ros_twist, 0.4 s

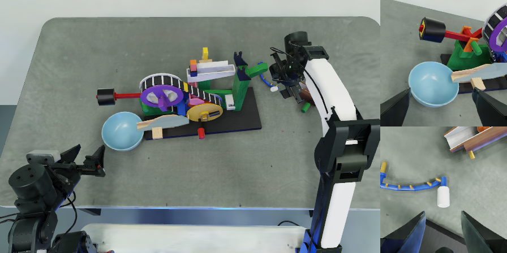R 513 -264 83, 32 1 -95, -86 -43 -29, 37. L 239 270 198, 86 -24 -45, -12 -95 29, 69. Camera -2 7 851, 43 2 -90, 2 -100 -1

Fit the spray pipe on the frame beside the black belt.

right_twist: {linear: {x: 0.019, y: -0.006, z: -0.049}, angular: {x: 0.02, y: 0.02, z: 0.00}}
right_gripper: {position: 0.037}
left_twist: {linear: {x: 0.000, y: 0.000, z: 0.000}, angular: {x: 0.00, y: 0.00, z: 0.00}}
left_gripper: {position: 0.070}
